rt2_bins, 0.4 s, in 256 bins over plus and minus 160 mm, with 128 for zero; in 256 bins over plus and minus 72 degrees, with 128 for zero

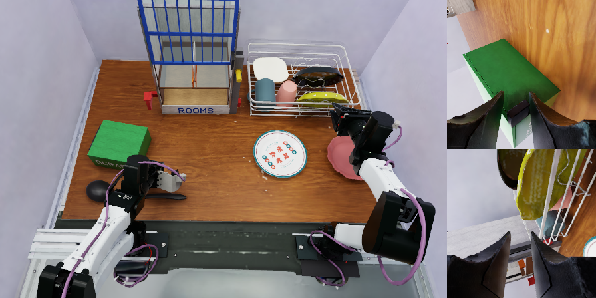R 404 -326 199, 96 1 -29, -29 0 -96, 24. L 255 303 63, 79 -7 -61, -60 8 -79, 30. Camera -168 68 934, 49 -3 -87, 1 -100 5

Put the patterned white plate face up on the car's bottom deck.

0 128 128 128 128 128 128 184 128 128 128 128 128 128 167
